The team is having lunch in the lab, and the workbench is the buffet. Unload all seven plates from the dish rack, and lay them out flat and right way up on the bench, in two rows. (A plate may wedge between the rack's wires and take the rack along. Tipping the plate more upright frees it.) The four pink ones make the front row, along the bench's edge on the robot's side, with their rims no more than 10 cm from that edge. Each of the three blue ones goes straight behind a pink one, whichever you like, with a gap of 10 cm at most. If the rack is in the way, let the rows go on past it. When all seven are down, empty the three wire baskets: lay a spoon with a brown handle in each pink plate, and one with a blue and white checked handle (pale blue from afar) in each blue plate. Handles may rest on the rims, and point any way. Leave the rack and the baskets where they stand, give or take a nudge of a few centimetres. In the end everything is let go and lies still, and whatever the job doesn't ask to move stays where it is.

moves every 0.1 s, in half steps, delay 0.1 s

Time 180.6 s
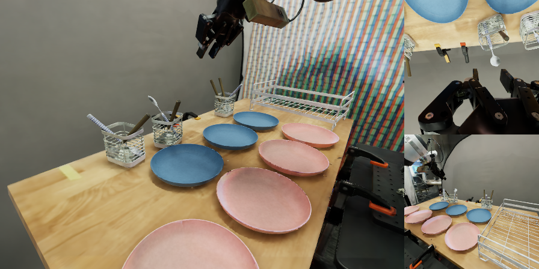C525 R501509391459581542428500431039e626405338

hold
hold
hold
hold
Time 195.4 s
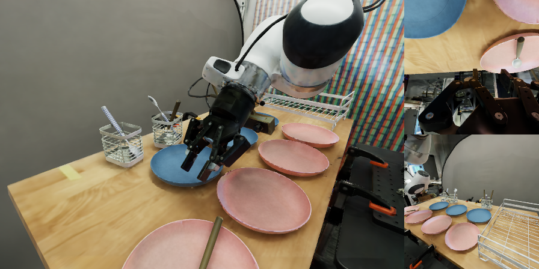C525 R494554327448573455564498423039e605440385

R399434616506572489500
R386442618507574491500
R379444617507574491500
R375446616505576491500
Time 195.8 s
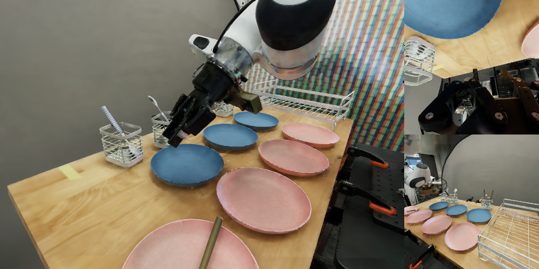C525 R479547344440577478532497405039e600431370

R380450611503572493500
R409458578499552496500
R418474570497548494500
R444494556495536493500
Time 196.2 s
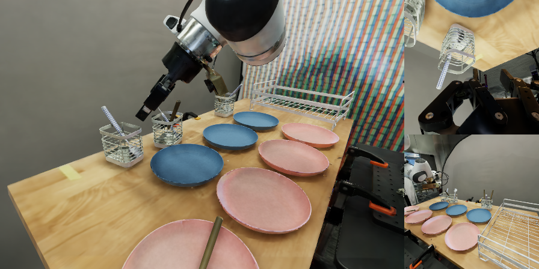C525 R462538358437577499502500400039e591427349

R439508573496544490500
R447512557497536492500
R427522565497542492500
R411534573497548492500
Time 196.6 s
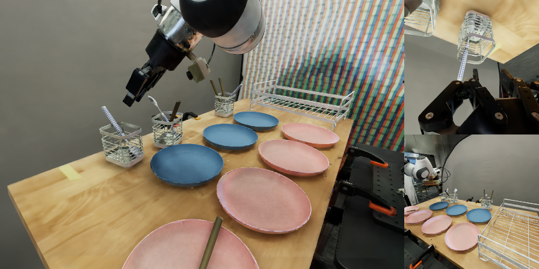C525 R454534367439579511482500402039e585430336

R407554576499546492500
R406570572501538494500
R431572550501524496500
R457566533501512496500
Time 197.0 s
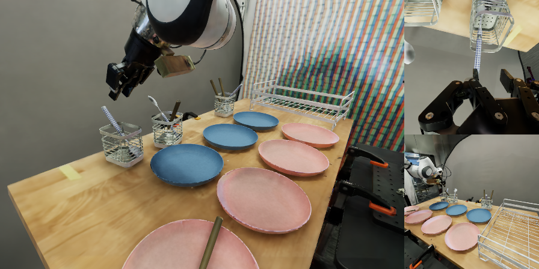C525 R443536376444579523462499408039e578439328

R478554524501506494500
R493542517499502494500
R498534512499502492500
R504534510497500492500
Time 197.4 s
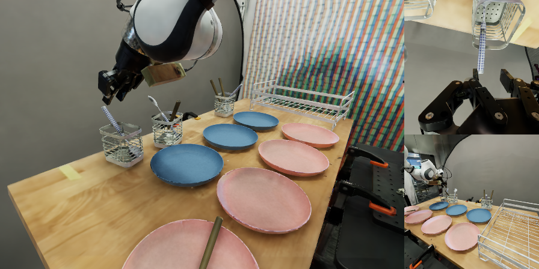C525 R439539377444579525460500408039e574446327

R504532510497500494500e492514511
R503526508
R501516506
R500506500
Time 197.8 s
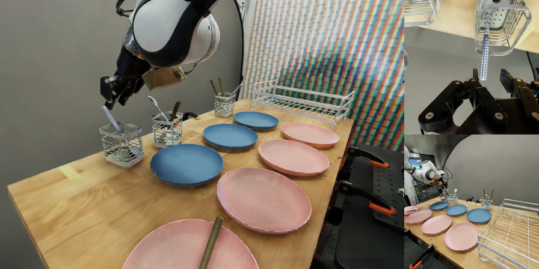C525 R440543379446581525459501409039e573447327

R499498496
R499494494
R501496496
R504496497
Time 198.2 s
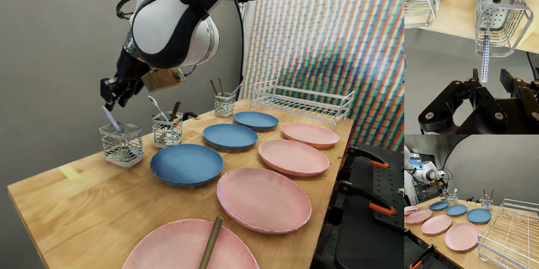C525 R439543379446581524459500409039e573448328

R504498499
R504496499
R504496499
R504496499
R504496499
R504498499
R506500499
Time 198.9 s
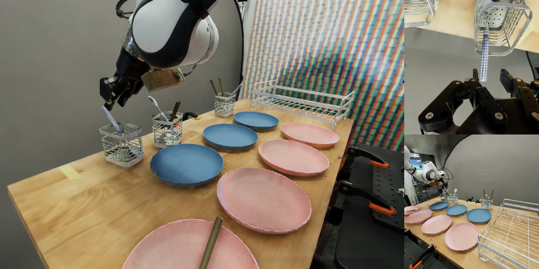C525 R439543379446581524460500409039e573448328

R506502499
R506502499
R506502499
R506502499
R504500499
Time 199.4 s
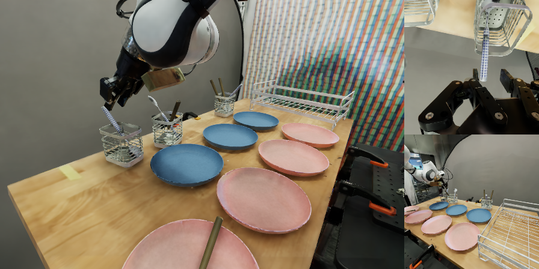C525 R440543379446581524460500408039e573447328

hold
hold
hold
hold
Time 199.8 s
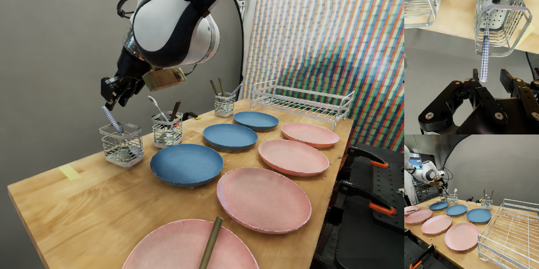C525 R440543379446581524460500408039e573448328

hold
R488516504500502500500
R477532510498504500500
R468548513498506500500
R457558519496508503500
R449558521497508505500
R446556519497506505500
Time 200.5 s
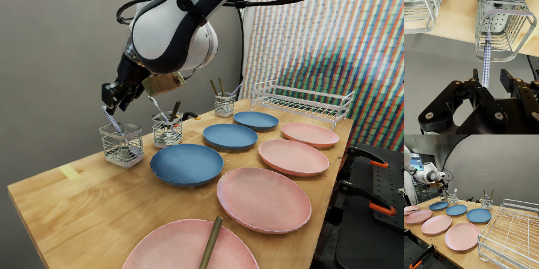C525 R439548380447582524459500409039e571451329

R452542514499506504500
R457528511499504504500
R464516506499504504500
R470512505497504505500
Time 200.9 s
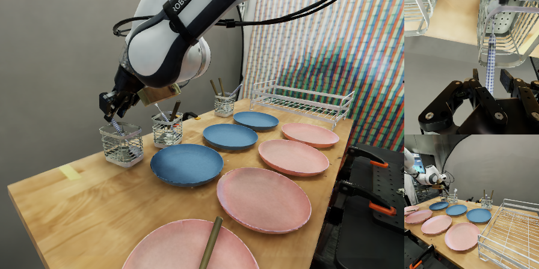C525 R436552381447581524459500409039e569457331

R472510505497504505462
R474512504497504505462
R476510504499504504465
R478504500499502504475
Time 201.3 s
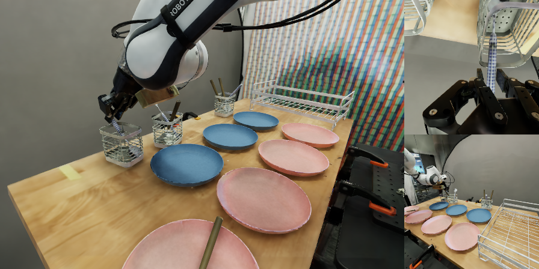C525 R435554382447582524457499410016e568459331

R481496497499502504484
R484494499500502502487
R481480495500500502487
R478468491500500502487
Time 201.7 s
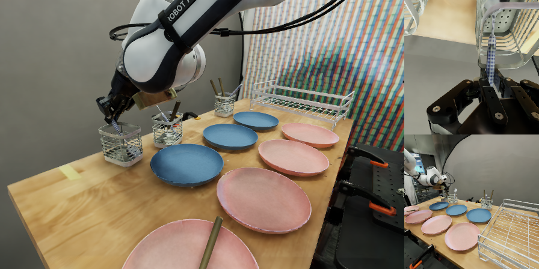C525 R433554381447581524457498410014e568460331

R478454489
R478444489
R481426495
R484410499
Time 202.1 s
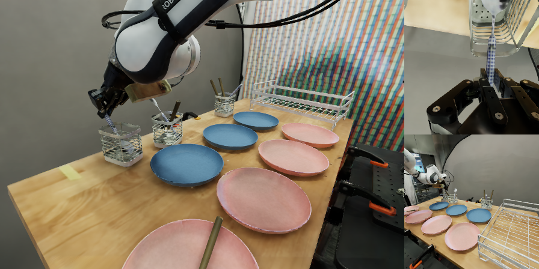C525 R429548380446581523457497410014e568460331

R488392502
R491378506
R495378507
R497384507
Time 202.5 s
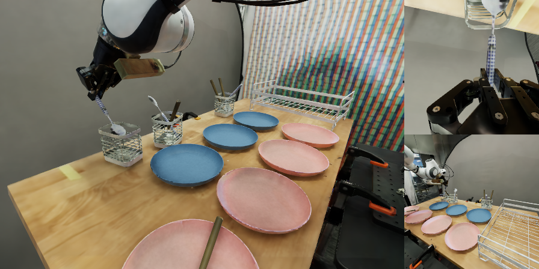C525 R425533381445580523457496410014e569457331

R503422506
R509456505505502495490
R511482504505502495490
R513494504505502495490
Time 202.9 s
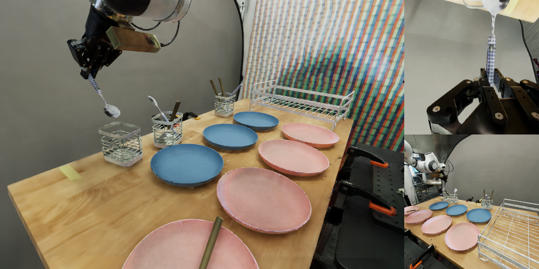C525 R424523381445581522457496410014e570454332

R511494504506502497490
R511494504506502497490
R511494504
R511496502
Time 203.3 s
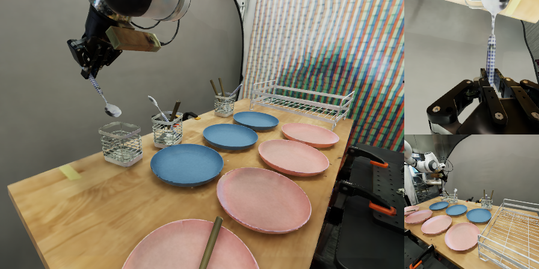C525 R424523381446580524457498410014e570454332

R510498500
R510500500
R508498499
R506498499
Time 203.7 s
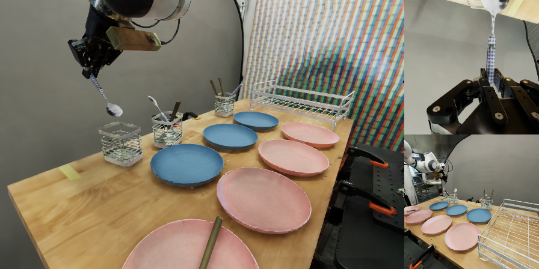C525 R425523382446581525456499410014e570454331

R504496497
hold
hold
hold
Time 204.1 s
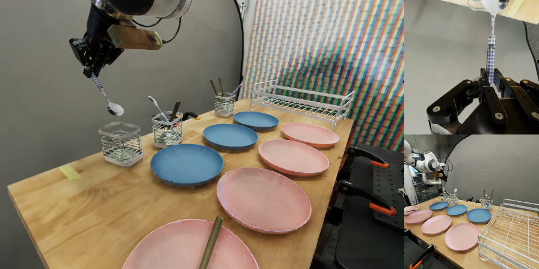C525 R426523381447581525456498410014e570453331

hold
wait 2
R515490491499490492490
R531480481499480484490
R569494462499464472490
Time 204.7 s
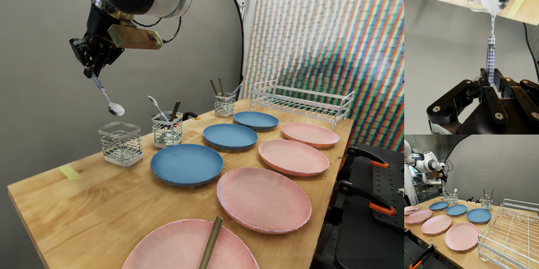C525 R427523381448582524458500409014e572450331

R601510447498454464490
R627538437497446456490
R645560430496442452490
R646578429496440450490
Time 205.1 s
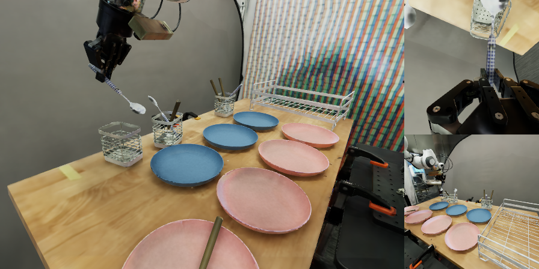C525 R441527373462592513481506402014e576442330

R645590434494440450490
R634602441494440452490
R621610450496440452490
R601618461497442456490
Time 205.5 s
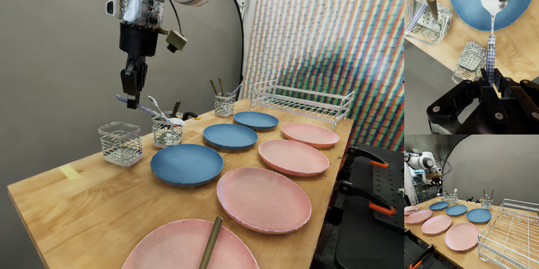C525 R463542362487599504512505401014e579437330

R580626469497446460490e473542521
R550626484497460472490e465556522
R528626495497472482490
R509608505496484490490
